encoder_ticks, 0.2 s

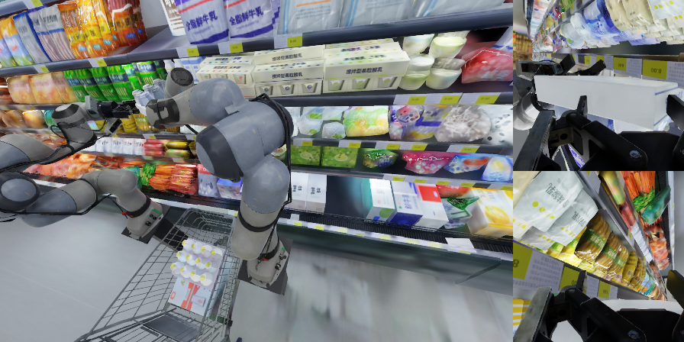R joints 89 -17 -32 -129 12 164 -25, 360 169 -16, 27 73 -63, -94 35 0, 88. L joints 15 -59 17 -159 -66 101 91, 335 308 25, 49 -85 -19, 84 52 -15, 88. Camera -230 -561 442, 55 34 -76, 33 -93 -18
3062,1855,1682,581,2180,3917,1758,88,2217,1376,2245,237,1292,3198,3082,88

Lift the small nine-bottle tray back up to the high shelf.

3075,1887,1688,604,2183,3964,1756,88,2203,1339,2241,225,1289,3173,3093,88
